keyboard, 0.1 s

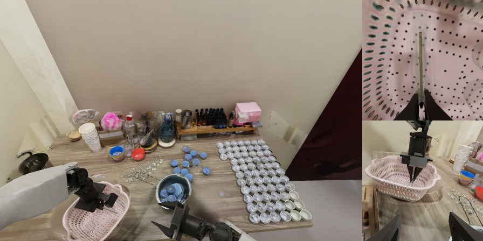R -88 620 255, -93 10 36, 33 -20 92, 54. L -334 718 322, 13 99 -3, -26 0 -97, 6. Base. Camera 748, -1 64 76, 100 2 0

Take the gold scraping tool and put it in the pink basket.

L> f1 z17
